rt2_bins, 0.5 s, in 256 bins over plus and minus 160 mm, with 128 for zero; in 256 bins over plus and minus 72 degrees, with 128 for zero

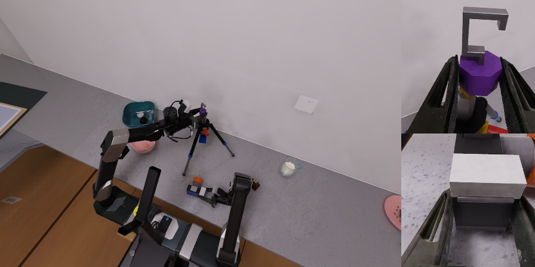R 226 -123 27, -9 97 -22, 100 9 0, 42. L 453 -12 397, 87 -49 -7, -48 -87 7, 31. Camera -161 -277 1152, 54 24 -81, 41 -91 0

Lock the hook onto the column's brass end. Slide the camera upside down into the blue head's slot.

0 128 128 128 128 128 128 255 135 124 120 128 123 128 255
